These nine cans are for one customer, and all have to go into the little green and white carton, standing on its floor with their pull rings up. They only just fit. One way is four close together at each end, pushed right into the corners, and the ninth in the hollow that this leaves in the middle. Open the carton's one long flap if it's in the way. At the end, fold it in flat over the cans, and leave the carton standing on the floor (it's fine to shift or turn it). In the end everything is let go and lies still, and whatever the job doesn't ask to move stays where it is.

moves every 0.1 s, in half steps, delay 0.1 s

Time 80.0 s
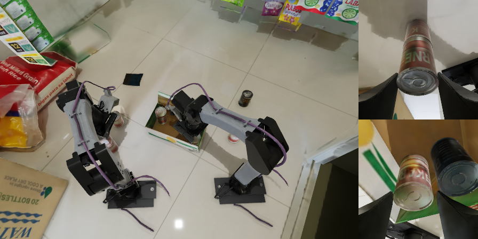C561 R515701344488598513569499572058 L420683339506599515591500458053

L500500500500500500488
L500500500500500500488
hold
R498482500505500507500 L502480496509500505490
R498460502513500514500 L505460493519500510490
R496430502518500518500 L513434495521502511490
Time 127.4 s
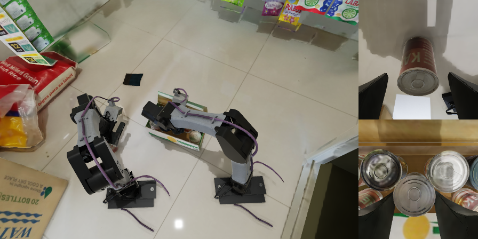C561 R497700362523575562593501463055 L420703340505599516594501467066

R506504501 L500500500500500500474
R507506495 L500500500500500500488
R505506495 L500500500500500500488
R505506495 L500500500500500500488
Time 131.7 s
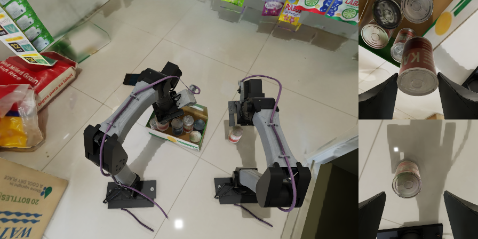C561 R566689354508591541600493497082 L483677355515598511531505405053

R472510495496490514500 L520498500503506492490
R472510495496490514500 L522494501505506493490
R472512495496490514500 L520494500505506493490
R472510495496490514500 L520492500503504492490
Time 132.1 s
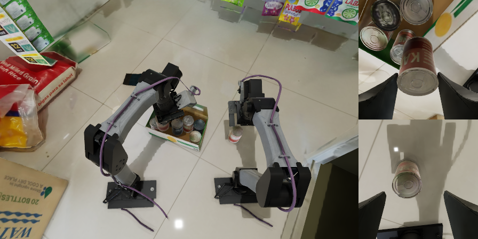C561 R566689354508591541600493497082 L483678355515598510531505405053

R472512495494490513500 L518490502503504492490
R472510495496490514500 L520490502505504493490
R472510495496490514500 L520490502505504493490
R472512495494490513500 L518490502505504493490
R472512495494490513500 L518490502505504493490
R472510495496490514500 L518490502503504492490
R472510495496490514500 L518490502505504493490
R472510495496490514500 L520490502505504493490
R472510495496490514500 L518490502503504492490
R472510495496490514500 L518490502505504493490
R476510495496490514500 L520490502505504493490
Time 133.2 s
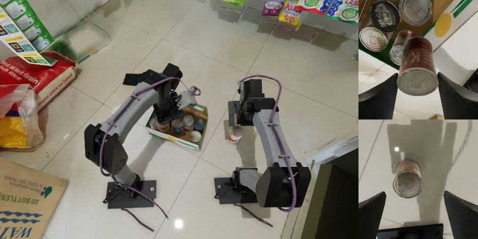C561 R566689354506591541600494498082 L483678355516598510530505405053

R480508496497492510500 L518490502505504493490
R486504498497496508500 L518490502505504493490
R492504499 L518490502505504493490
R492502499 L518490502503504492490
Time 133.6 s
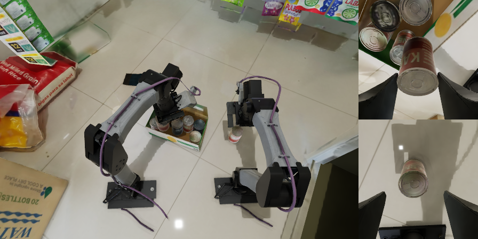C561 R564690353502592540600498501082 L483678355516598510530505405053

R494502499 L518490502505504493490
R494502499 L516490500503504492490
R494502499 L516490502503504494490
R496502500 L514490500503502494490
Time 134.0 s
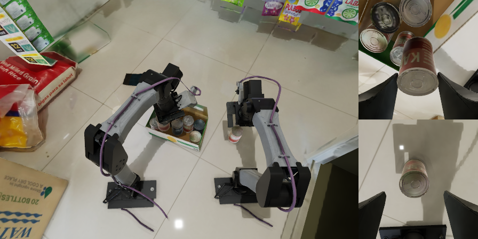C561 R563690353501592540600498501082 L484678355516598510530505405053

R496502500 L514490502503502494490
R496502500 L514490502503502494490
R496502500 L520492502503502494490
R496502500 L526492503503502494490
R496502500 L526492505503502494490
L525492507
L525490509503500494490
L525488509505500495490
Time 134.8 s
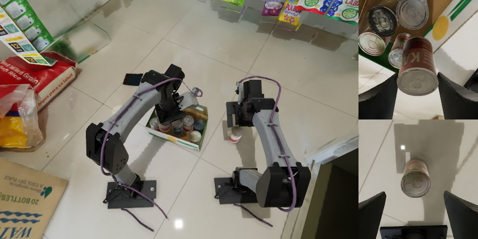C561 R563690353500592540600499501082 L485679354516598509528504404053

L523486511505498493490
L519482510507498493490
L519480510507498493490
L519480510507498493490
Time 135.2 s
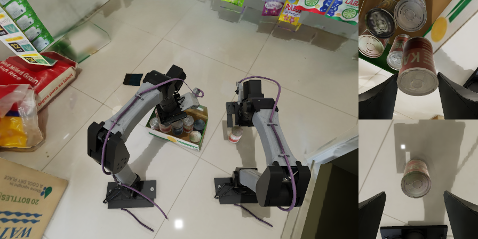C561 R563690353500592540600499501082 L485680354515598508528503404053

L519480512507498493490
L517480512507500493490
L517480512507500493490
L517480512507500493490
L517480512507500493490
L517480512507500493490
L517480512507500493490
L515484508505500495490
L512492503
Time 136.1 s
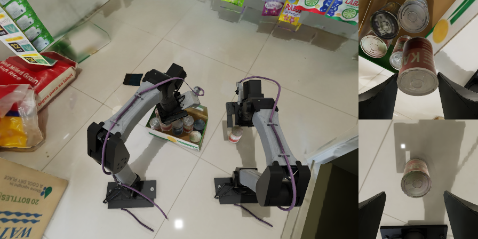C561 R563690353500592539600500501082 L487678355517598510528505404053

L508498501
L506500501
L504500500
L504498500
L504498500
L504498500
L504498500
L504498500
L504500500
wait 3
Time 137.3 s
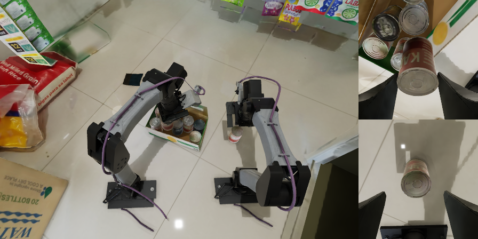C561 R563690353500592539600499501082 L488677355519598511528505404053

hold
L496502500
L490502499
L484504496
L483504494
L483504494
L483504494
L483504492
L485504492
L483504492
L483504492
L483504492
L483504492
L485504492
L487502494
L493498495
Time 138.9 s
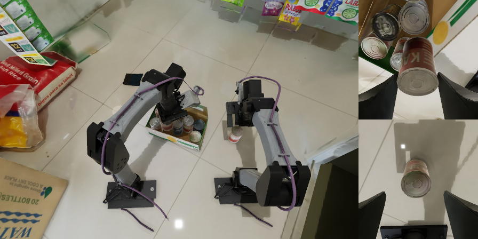C561 R563690353500592539600499501082 L486678355518598510528504404053

L493496495
L495496495
L494496497
L494496497
L494496497
L494498497
L494496497
L495498495
L496498498
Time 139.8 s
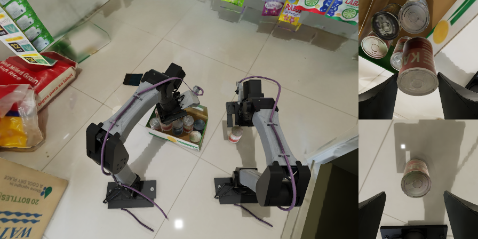C561 R563690353500592539600500501082 L486678355518598510528505404053

L496498496
L496498498
L496498498
L496498498
L496498498
L493500495
L489504495498500502490
L490504497
L494504497
L496502496
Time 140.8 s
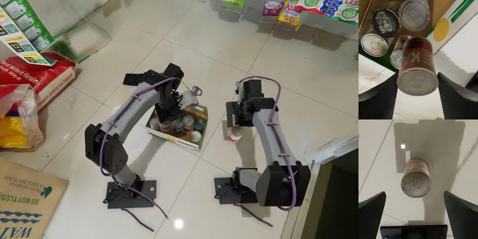C561 R563690353500592539600500501082 L485678355518598510528505404053

L496504496
L496502496
L496502496
L496502496
L496502496
L496502496
L498502496
L498502496
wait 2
